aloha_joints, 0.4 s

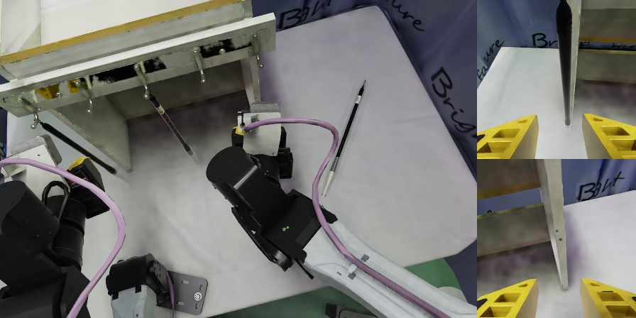R joints 60 86 54 -1 41 26, 297 67 188, 88 22 -42, 22 -97 -6, 31. L joints 28 23 48 -54 -7 -1, 153 333 259, 72 51 -48, 56 -83 -4, 32. Camera 60 -6 719, 31 17 -93, 20 -97 -11
[0.489, 0.409, 0.839, -0.937, -0.115, -0.012, 0.34, 1.051, 1.496, 0.937, -0.019, 0.711, 0.461, 0.33]

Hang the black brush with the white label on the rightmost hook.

[0.489, 0.409, 0.839, -0.937, -0.115, -0.012, 0.34, 0.869, 1.520, 1.063, -0.319, 0.531, 0.558, 0.34]
